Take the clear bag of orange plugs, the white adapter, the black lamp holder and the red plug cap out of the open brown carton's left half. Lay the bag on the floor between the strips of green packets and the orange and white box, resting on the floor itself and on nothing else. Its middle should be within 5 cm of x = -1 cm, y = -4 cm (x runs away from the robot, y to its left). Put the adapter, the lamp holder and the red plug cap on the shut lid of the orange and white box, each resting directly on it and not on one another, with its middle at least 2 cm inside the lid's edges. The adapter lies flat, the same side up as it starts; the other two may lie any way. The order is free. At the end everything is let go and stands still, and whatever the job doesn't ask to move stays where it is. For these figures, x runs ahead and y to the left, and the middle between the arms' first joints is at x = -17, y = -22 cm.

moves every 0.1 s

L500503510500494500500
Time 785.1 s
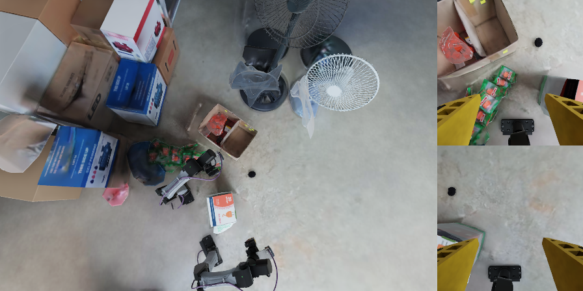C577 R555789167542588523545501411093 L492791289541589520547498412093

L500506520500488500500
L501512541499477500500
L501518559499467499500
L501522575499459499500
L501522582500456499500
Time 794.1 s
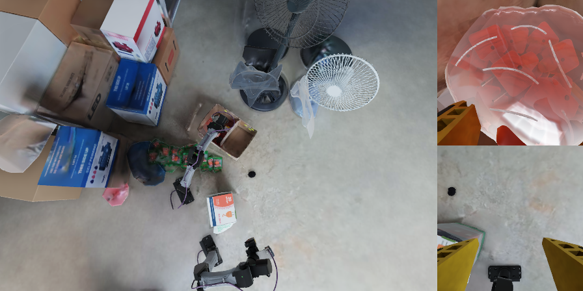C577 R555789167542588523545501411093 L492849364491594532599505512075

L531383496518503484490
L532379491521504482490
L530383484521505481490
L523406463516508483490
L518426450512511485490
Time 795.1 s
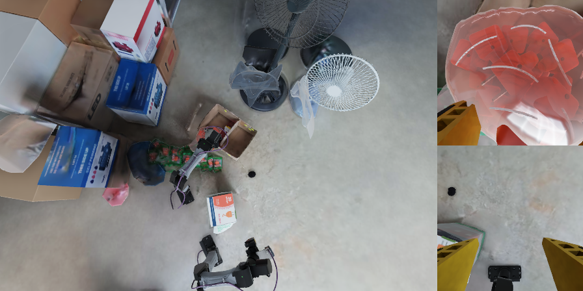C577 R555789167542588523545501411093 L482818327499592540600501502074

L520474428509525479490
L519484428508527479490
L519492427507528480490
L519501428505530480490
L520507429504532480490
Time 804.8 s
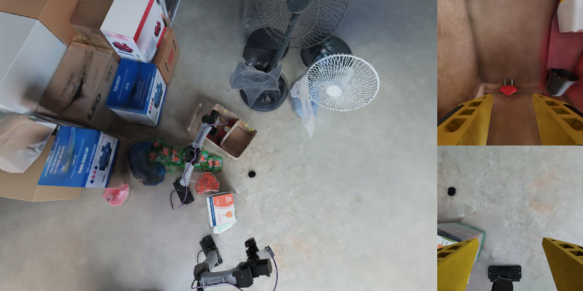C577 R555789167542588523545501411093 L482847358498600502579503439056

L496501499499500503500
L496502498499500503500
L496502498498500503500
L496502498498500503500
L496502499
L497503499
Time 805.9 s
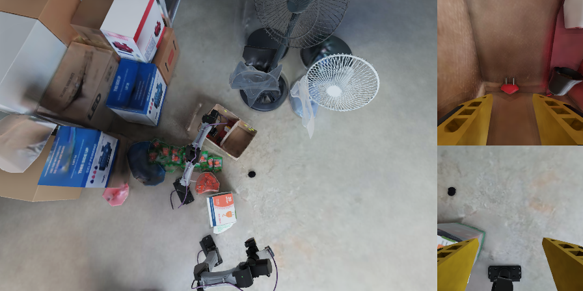C577 R555789167542588523545501411093 L481848357495600501579504439056

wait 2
L496509499496500501500
L491519497492500503500
L488524495490500504500
L487525491488501505500
L489518490490501504500
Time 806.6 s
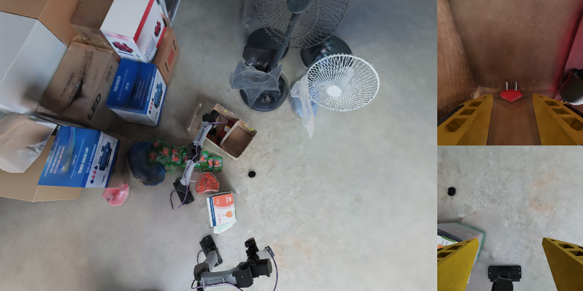C577 R555789167542588523545501411093 L479855357491599492579502438056

L491512491493501503500
L491510490493500503500
L491511491493500503500
L492510491494499503500
L493507493495499503500
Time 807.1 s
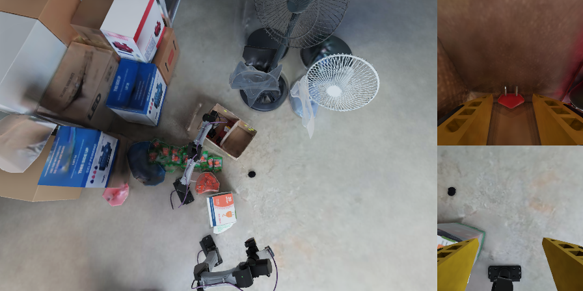C577 R555789167542588523545501411093 L478859355489599486578500437056

L494502494497499502500
L495501494497499502500
L495501495497499502500
L495501495497499502500
L495501494497499502500
L495500495497499502500
L495500495
L495500495
L496500495
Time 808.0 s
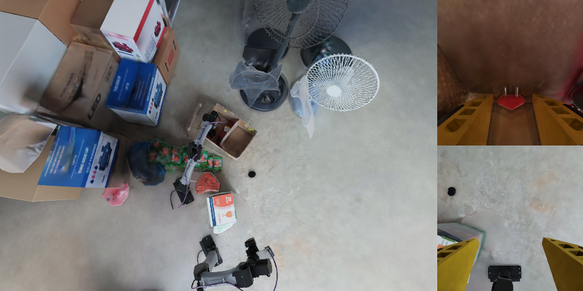C577 R555789167542588523545501411093 L478860355489598486578500437056

L496499495
L496498495
L496498495
L496498495
L496498495
L496498495
L497498495
L497498495
L496498495
L497498495
L497498495
L497498495
L497498495
L497499495
L497499495
L497499494
L498499494
L497500494
L497502494
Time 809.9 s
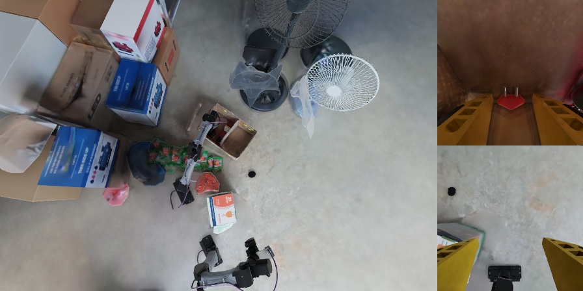C577 R555789167542588523545501411093 L477860355489598485578500438056

L498502494498500501460
L498501495498500501460
L503499496499501499461
L504499495499502499461
L504499495499502499461
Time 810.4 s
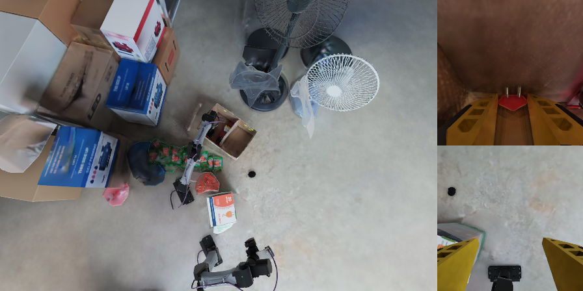C577 R555789167542588523545501411093 L475861355487598484579500439040

L504499496
L505499497
L505499497
L505499497
L505499497
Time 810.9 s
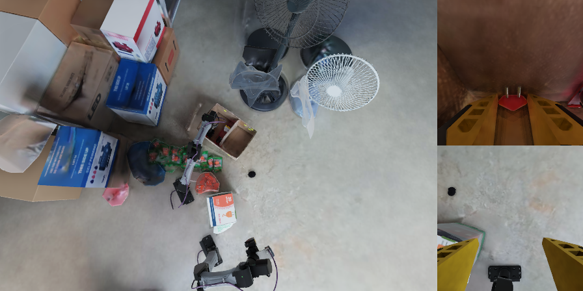C577 R555789167542588523545501411093 L475861354487598484579500439040

L505499498
L505499498
L505499498
L505499498
L504499498
L503499499
L503499499
L507496504503501498490
L512492509507500497490
L518483516511501495490
L524474522516501493490
L526458527522500491490
L526442533527499489490
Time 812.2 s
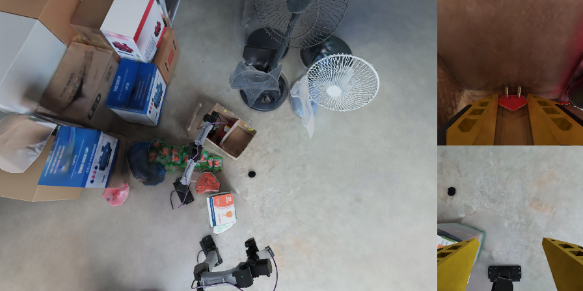C577 R555789167542588523545501411093 L478857353488598487577501436040

L521421533532498486490
L517411533535497485490
L515406532537496484490
L517405537540496482490
L518416528538497483490
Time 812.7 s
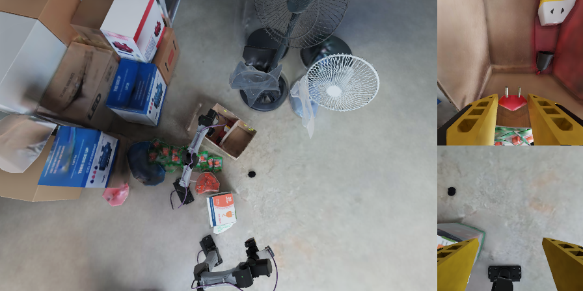C577 R555789167542588523545501411093 L479826352498600510578508438040

L519426518535498483490
L522443497529500485490
L525452483526502485490
L527460471523504485490
L529464467522505484490
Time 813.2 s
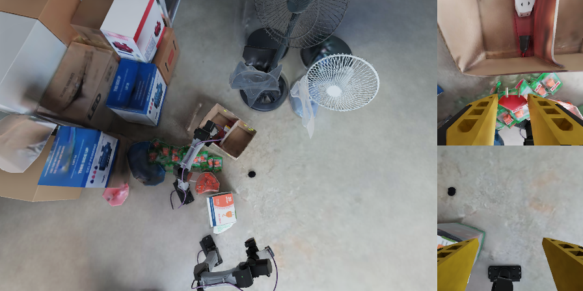C577 R555789167542588523545501411093 L478813329503599517574509433040

L530466465521506483490
L531468463520507482490
L532469462518509482490
L533470459517511481490
L533471455514514481490
